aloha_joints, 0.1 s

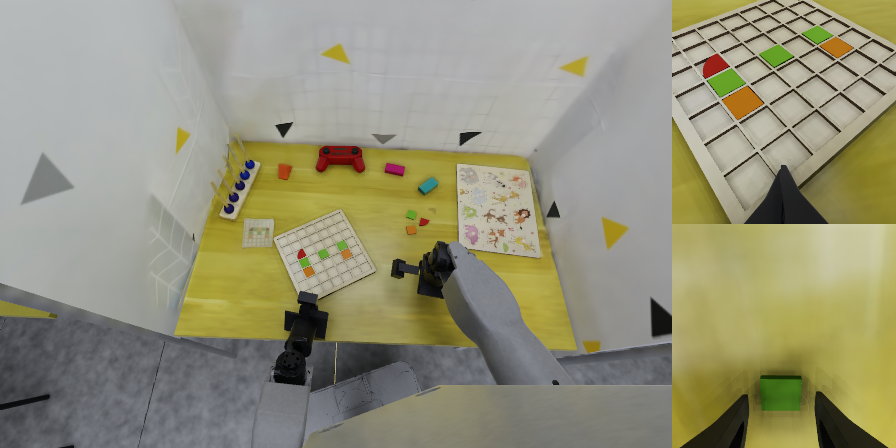R joints 19 -9 2 99 76 -33 78, 332 -258 20, 0 0 -100, 87 -50 0, 41. L joints -23 10 -20 -91 -4 6 7, 389 36 23, 74 -43 -51, -50 -87 -1, 0. Torso joints -140. Base. Head -17 64. Camera 178 37 886, 42 -13 -90, -31 -95 -1
[-0.409, 0.172, -0.353, -1.584, -0.068, 0.105, 0.124, 0.00, 0.326, -0.160, 0.032, 1.735, 1.328, -0.571, 1.368, 0.45, -0.140, 0.000, 0.000, 0.000, -0.305, 1.125]

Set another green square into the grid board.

[-0.412, 0.172, -0.354, -1.594, -0.073, 0.139, 0.121, 0.00, 0.327, -0.160, 0.029, 1.725, 1.322, -0.565, 1.358, 0.46, -0.140, 0.000, 0.000, 0.000, -0.305, 1.126]
